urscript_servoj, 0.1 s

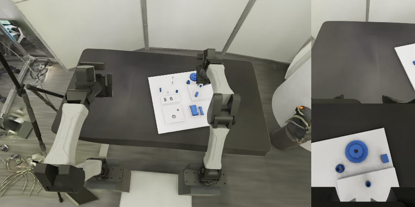R joints 0 129 115 -52 0 0, 498 -250 77, 40 -1 -92, 0 -100 1, 27. L joints 0 72 71 -41 0 1, 337 250 233, 75 0 -66, -1 -100 -1, 73. Camera -95 -15 934, 47 2 -88, 5 -100 0
servoj([0.0011, 2.2593, 2.0032, -0.9003, 0.0051, -0.0021]) # right
rq_move(161) # right
servoj([0.0000, 1.2553, 1.2461, -0.7151, -0.0049, 0.0089]) # left
rq_move(4) # left

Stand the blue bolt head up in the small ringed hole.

servoj([-0.0147, 2.3028, 2.0004, -0.8605, 0.0105, 0.0093]) # right
rq_move(159) # right
